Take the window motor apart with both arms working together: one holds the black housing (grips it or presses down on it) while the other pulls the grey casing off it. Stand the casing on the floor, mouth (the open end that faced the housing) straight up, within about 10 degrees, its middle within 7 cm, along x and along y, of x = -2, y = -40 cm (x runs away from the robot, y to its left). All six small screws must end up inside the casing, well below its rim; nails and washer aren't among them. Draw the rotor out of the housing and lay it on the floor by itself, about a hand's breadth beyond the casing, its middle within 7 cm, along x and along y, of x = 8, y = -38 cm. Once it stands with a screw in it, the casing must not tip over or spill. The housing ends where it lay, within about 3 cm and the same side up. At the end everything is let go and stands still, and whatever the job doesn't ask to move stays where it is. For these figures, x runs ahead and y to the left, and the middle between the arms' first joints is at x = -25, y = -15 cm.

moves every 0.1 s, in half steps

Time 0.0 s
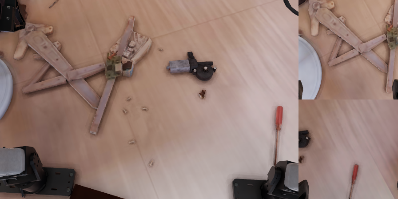C562 R594603343502589546600501493098 L420601352505588547600499491098

R485516509494514506500 L525514506500510500500
R471532520489526511500 L549528513500520500500
R460546529483538515500 L569538517500528500500
R464552533481548517500 L571536515502530500500
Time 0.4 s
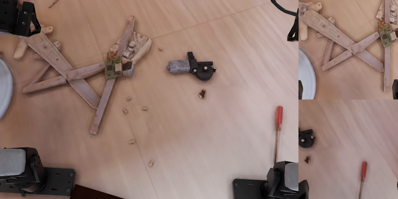C562 R589608346500592539599506485098 L428606354510589545598499479098

R466550532481552517500 L571536513504530500494
R466548532483554517500 L571536513504530500494
R462546533485554515500 L573534511502532500495
R462546533485554515500 L575532511502532500500
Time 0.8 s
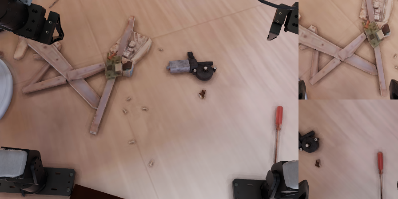C562 R582616350500596528592511461098 L440612357517588543593500463091

R460544533485554515500 L575536515502532498500
R460544535485554515500 L575544517500534498500
R459540537487554515500 L575546515498534498495
R459534541489552517500 L579546514498536498495
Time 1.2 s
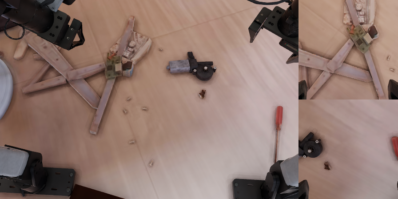C562 R575626354498599515578510439098 L452619360524588541585501448087

R455530543491552517500 L581544514498536498500
R451530546491552519500 L581544512498536496500
R447532544491550521500 L581544512498536496500
R445532544491550521500 L581544510500536496500
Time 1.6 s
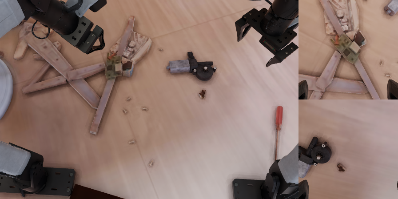C562 R569634359494600506560509421098 L464626364531588536575501434086

R445532544489550521500 L581546510500536496494
R443532546489550521500 L581546508498538498494
R443534544487550521500 L581546508498538498495
R443536542487548521500 L583542512498538496500
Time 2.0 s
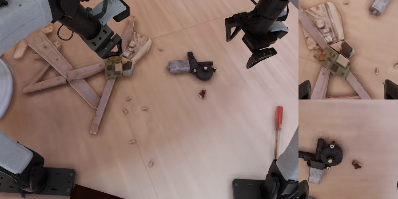C562 R562641364487599499539505408098 L476635365535589528562500421079

R443536542487548521500 L585532516502538494500
R443538540487548521500 L588524520504538494500
R446544534489540517500 L590518522505538492500
R448550530493532515500 L590518522505538492500
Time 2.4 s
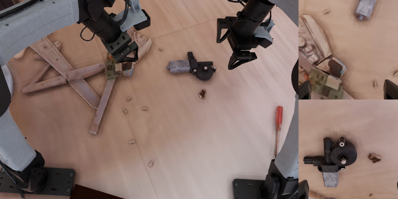C562 R555649370478597497517501402098 L488643368539590519547499412079

R455560517495520510500 L590520522505538492494
R462574503492512507500 L590520522505540492494
R473558492492506503500 L590520520505540490495
R483536493492504501500 L592522519505540490500
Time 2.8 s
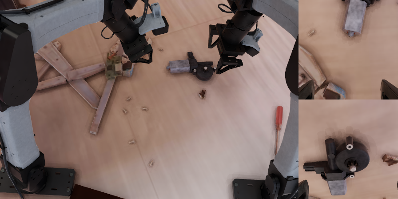C562 R550658371475597497511500401098 L500649371542590512530498405072

R490512497 L567508513505530490500
R492508501 L561510512503528490500
R492508501 L557508512503526490500
R492508501 L559512512503526492500
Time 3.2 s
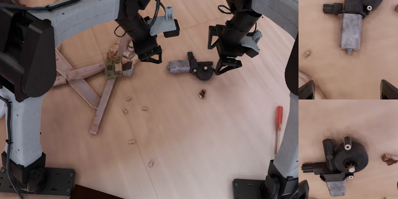C562 R550658371475597497510499401098 L507653374545589508518499402071

R492508501 L544510501502520494500
R494506500 L538510499500514494500
R496502502 L534506500499508492500
L532508502499506492500
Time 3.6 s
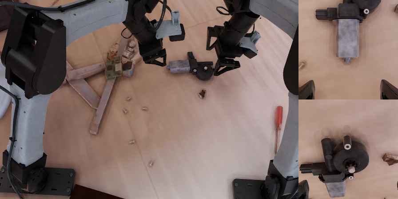C562 R549659371475597496510498401098 L511657374545589505513499401071

L532508502501506492500
L530508502502504494500
L530508502500504494500
L528510502500502494500
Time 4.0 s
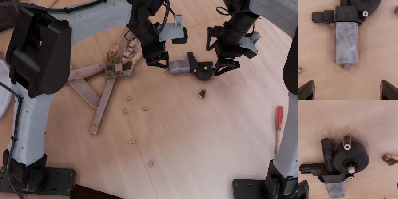C562 R549659371475597496510498401098 L513659373545589505511499401071

L529510506500502494500
L524502504500502494500
L522498504500502494500
L520492505501500492500
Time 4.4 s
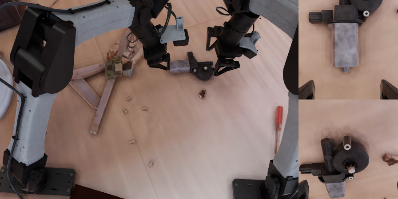C562 R549659371475597496510498401098 L514661374545589504511499401071

L518490505501500492500
L518490503500500494500
L516492501
L516492501
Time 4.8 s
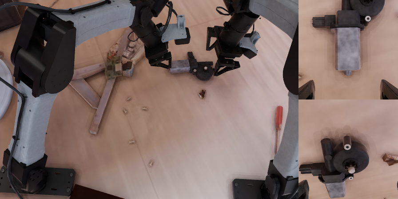C562 R549659371475597496510498401098 L515660374546588505511500401071

L510498497
L506500500
hold
hold
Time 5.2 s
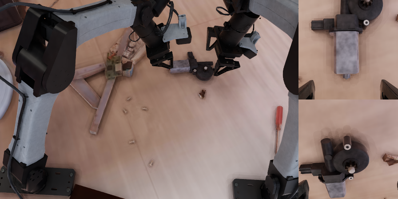C562 R549659371475597496510498401098 L516660374547588504511499401071

hold
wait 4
R496520502 L510518501
R490540505 L520538503
R488556499498498500500 L528550504
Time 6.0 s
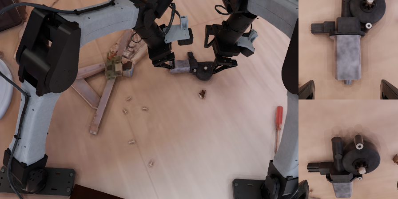C562 R548661374474597500511503401098 L519663375548588504510499401071

R491562487492498499500 L526552500500498502500
R496556478490498497500 L520538503
R497546480490500499500 L514526505
R499540480492500499500 L508526505
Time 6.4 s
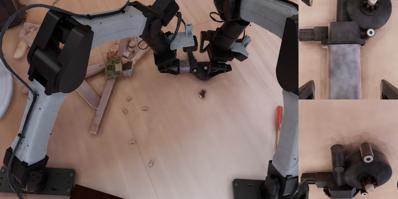C562 R546668375474597499512503401098 L523669374548587503510498401071

R501536480492502499500 L507526508
R500532478492502499500 L505520508
R500532478492502499500 L505514508
R500532478492500499500 L507512510
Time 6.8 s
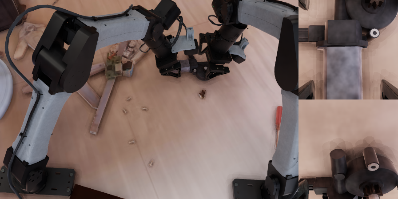C562 R545671375474597500512503401098 L524673374548588503511497401071

R500534478492500499500 L509514509
R500534478492500499500 L507518508
R502526478492500499500 L502514506
R504520478492502499500 L498508506
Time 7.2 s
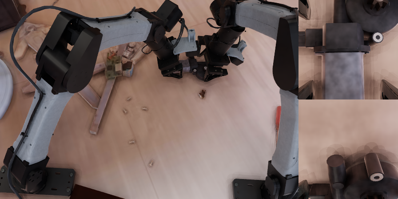C562 R545673375474597499512503401098 L525674374548588503511498401071

R504518478492502499500 L499504508
R504516478492502499500 L499502508
R505516480492500499500 L498502506
R505516480492500499500 L498502504
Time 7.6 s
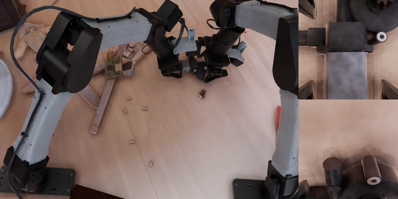C562 R545674374474597498512502401098 L525675375547588505511499401071

R503512484494500498500
R503508488
R502504494
hold
